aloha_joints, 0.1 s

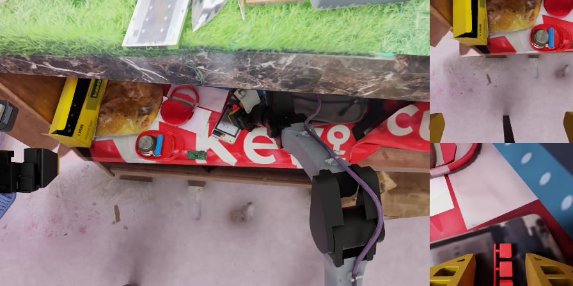R joints 15 139 100 -8 -27 -26, 557 -54 23, 47 59 -66, 79 -62 1, 36. L joints 12 78 99 -84 7 10, 276 320 306, 45 -2 -89, 0 -100 3, 93. Camera 155 -20 760, 37 3 -93, 8 -100 0
[0.214, 1.362, 1.720, -1.471, 0.122, 0.177, 1.00, 0.264, 2.418, 1.740, -0.145, -0.470, -0.459, 0.39]

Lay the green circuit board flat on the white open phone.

[0.214, 1.362, 1.720, -1.471, 0.122, 0.177, 1.00, 0.264, 2.403, 1.766, -0.196, -0.477, -0.466, 0.40]
